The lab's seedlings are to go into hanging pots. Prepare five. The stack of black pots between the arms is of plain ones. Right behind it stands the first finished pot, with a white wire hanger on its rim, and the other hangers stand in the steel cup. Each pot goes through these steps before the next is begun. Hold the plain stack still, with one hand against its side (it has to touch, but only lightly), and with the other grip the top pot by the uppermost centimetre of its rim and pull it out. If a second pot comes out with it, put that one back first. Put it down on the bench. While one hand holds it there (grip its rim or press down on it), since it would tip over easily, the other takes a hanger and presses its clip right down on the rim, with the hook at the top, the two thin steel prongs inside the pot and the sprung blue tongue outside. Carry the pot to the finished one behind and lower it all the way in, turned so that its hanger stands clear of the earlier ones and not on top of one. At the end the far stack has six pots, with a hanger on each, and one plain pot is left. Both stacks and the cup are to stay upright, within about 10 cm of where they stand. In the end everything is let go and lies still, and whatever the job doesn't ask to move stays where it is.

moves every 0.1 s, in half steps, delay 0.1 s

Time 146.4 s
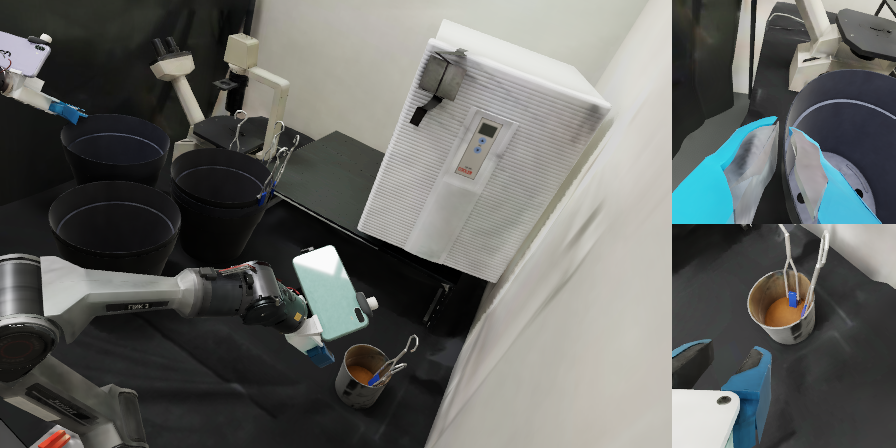C533 R544664393555573540542518411041 L385644511543548576590482460002

R591478462507538495500 L507560495500500503499
R571482472504528495500 L499538498
R563484475504524495500 L500516500
R560484477504522495500 L500510497
R558484478504520495500 L500510497
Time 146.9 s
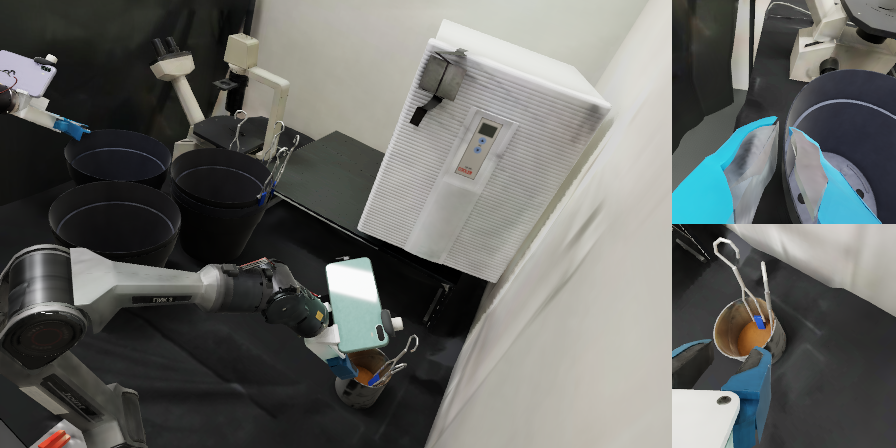C533 R556662387563572530521521405041 L386652511543549576590483460002

R552484480504518495500 L500510497
R541484485501512494500 L500510497
R538486488501510494500 L500510497
R536486489501508494500 L500508497
R536488489501510494500 L502508496
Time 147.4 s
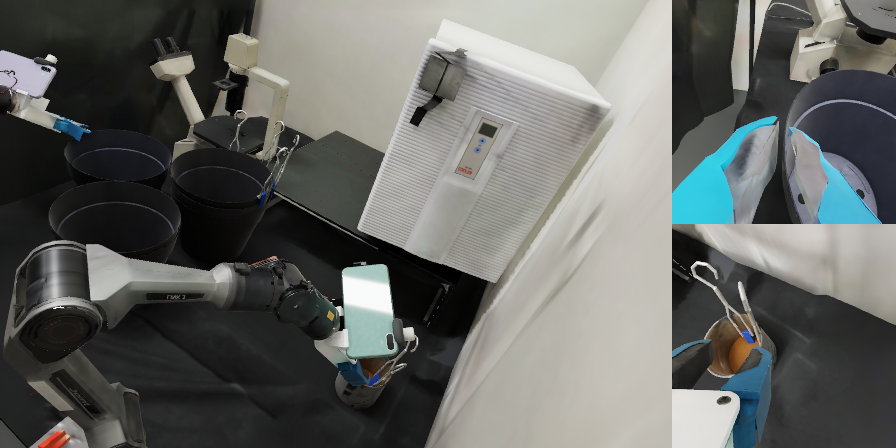C533 R561661384565572525511523403041 L386652511543548576590483460002

R538486488501510494500 L502508496
R539486489501510494500 L502506496
R536486492501508494500 L502506496
R530488493499504496500 L502506496
R525488494 L502506496
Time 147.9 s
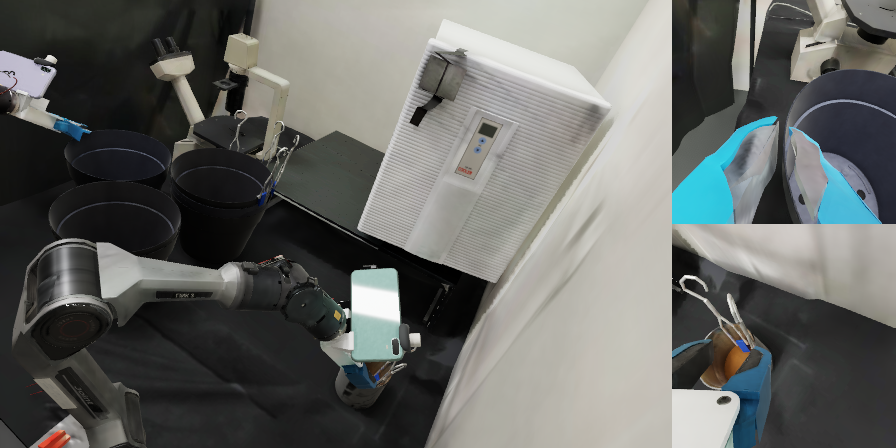C533 R564661383567571522505525403041 L386652511543548576590483460002

R521490495 L502504496
R519492496 L502504496
R517492496 L502504496
R517492496 L502504496
R513492498 L502504496
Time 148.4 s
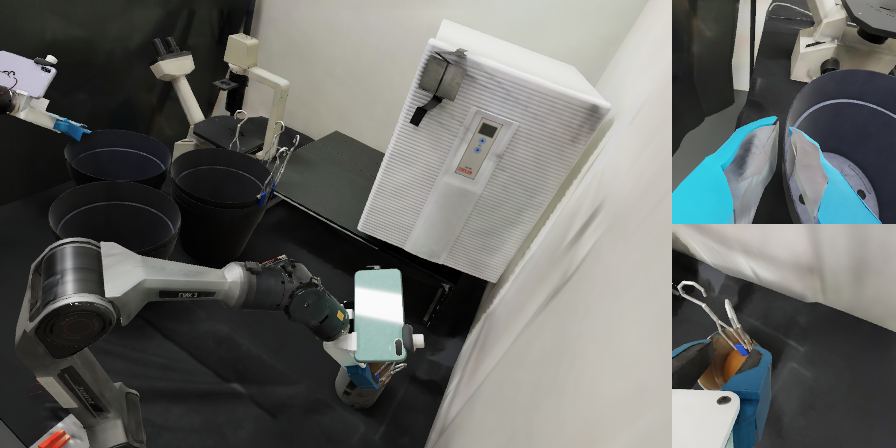C533 R566660382567571521505525403041 L386652511543548576590483460002

R510494500 L502504496
R507496500 L502504496
R504498499 L502504496
L502504496
L502504496
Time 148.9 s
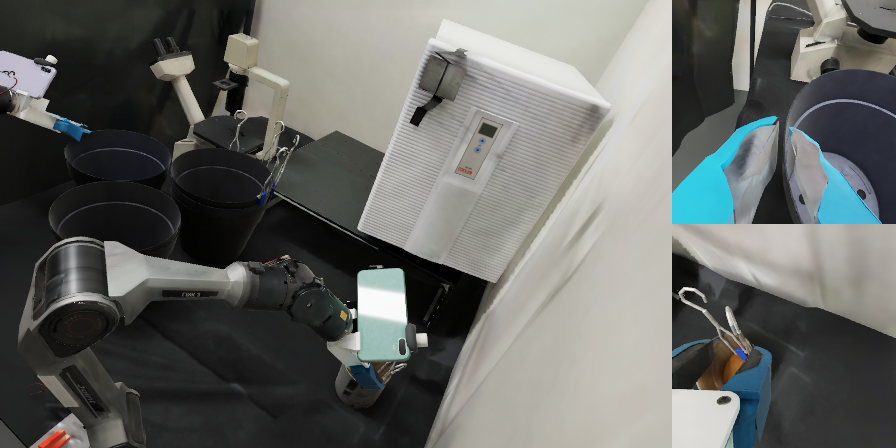C533 R567660382568570521505524403041 L386652511543548576590483460002

L502504499
L503502498
L500502497
L502504499
L503502498
L502502499
L502502499
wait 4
R511512505502502499500
R521522509
R520524510
R516526508
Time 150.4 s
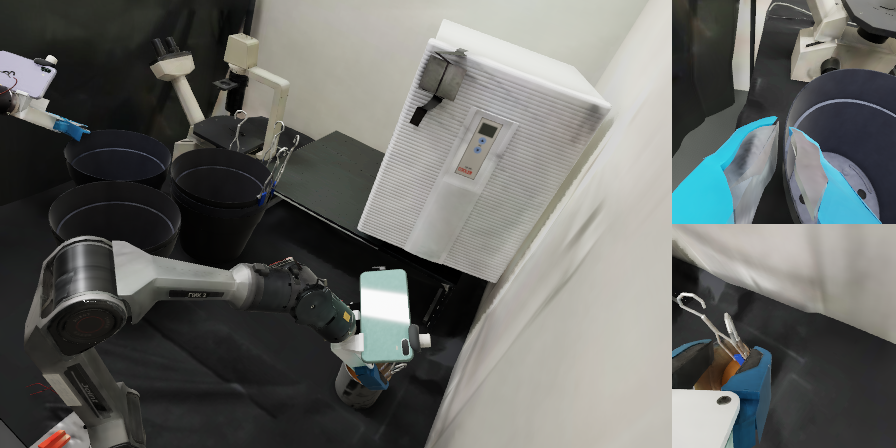C533 R570661383569569521505524403041 L386652511543548576590484460002

R512526506
R511524505
R510522503
R508520501
R508518501
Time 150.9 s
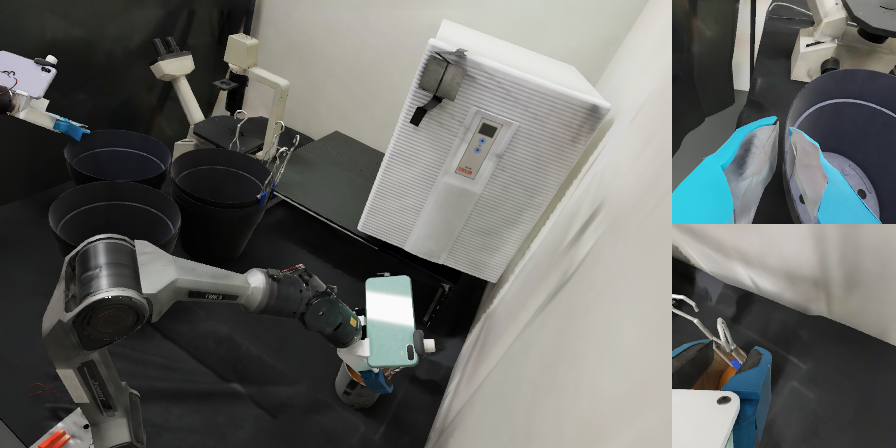C533 R573664384569569521506524403041 L386652511543548576590484460002

R508518501
R507516500
R504510499
R502506499
R499504498
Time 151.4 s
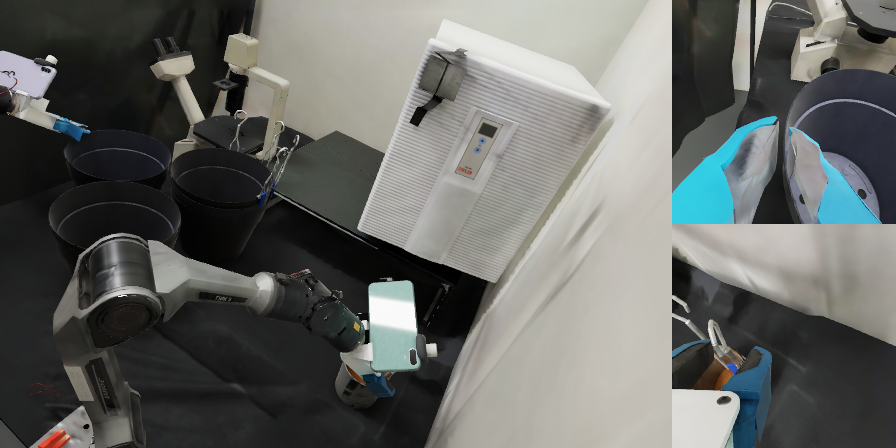C533 R575667385569570521505524403041 L386652511543548576590484460002

hold
R499504498
R497504500
R496504498
R497504500
R497502500
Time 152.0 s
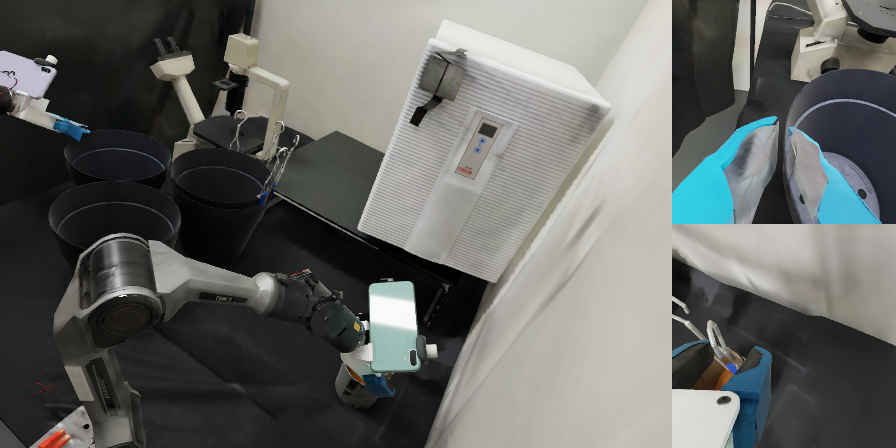C533 R575667385569570521505524403041 L386652511543548576590484460002

hold
hold
R499500498500500500460
R499500498500500500460
R500500500500500500475
